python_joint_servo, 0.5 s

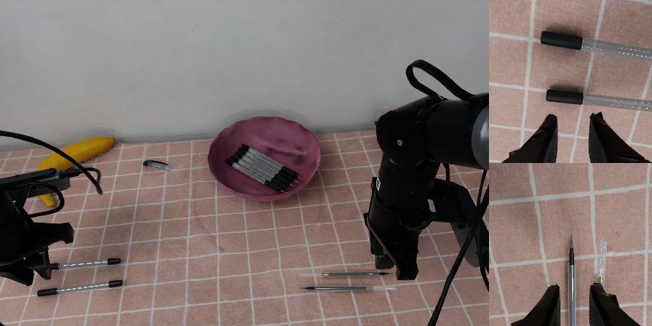R joints 27 112 -75 0 58 117, 327 -135 57, -1 0 -100, -100 1 1, 17. L joints 11 104 -63 -3 53 -2, 320 346 61, 0 0 -100, 22 -98 0, 19. Camera 22 23 557, 70 4 -71, -1 -100 -7
right.servo_j([0.468, 1.949, -1.307, -0.006, 1.007, 2.050])
right.gripper.move(0.017)
left.servo_j([0.185, 1.819, -1.103, -0.057, 0.920, -0.027])
left.gripper.move(0.019)

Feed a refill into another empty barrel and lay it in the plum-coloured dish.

left.servo_j([0.189, 1.834, -1.102, -0.058, 0.918, -1.260])
left.gripper.move(0.020)
